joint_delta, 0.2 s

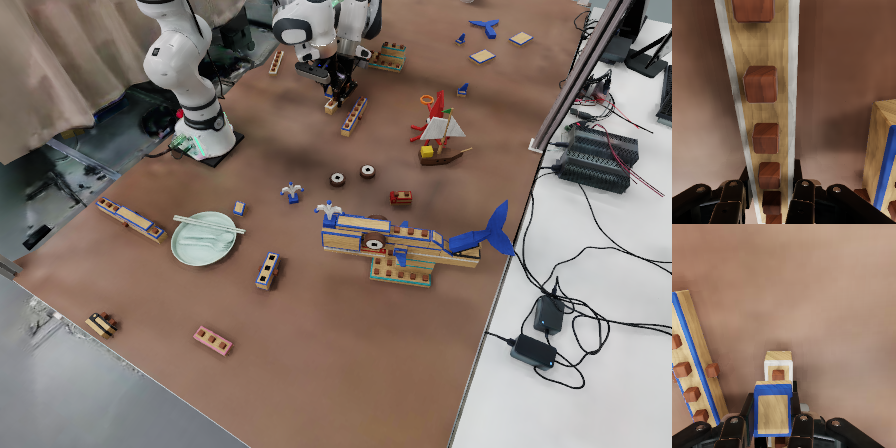R joints 17 0 36 -156 22 163 123, 265 -175 92, 0 19 -98, -100 2 1, 31. L joints -51 43 -18 -110 -8 173 -142, 263 -135 18, -1 -42 -91, 100 -3 0, 32. Camera 838 -1160 901, -28 50 -82, 88 48 -1

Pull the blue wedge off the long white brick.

R491464483506539445353469 L500500500500500500500473
